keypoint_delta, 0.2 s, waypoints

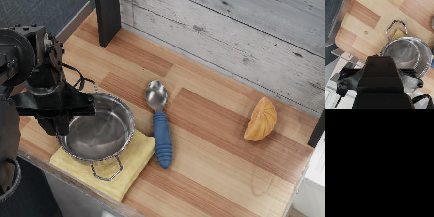R -129 553 326, 0 100 1, 100 0 1, 7. Camera 609, 0 85 53, 100 0 0

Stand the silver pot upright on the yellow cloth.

R501512502506499496493499496
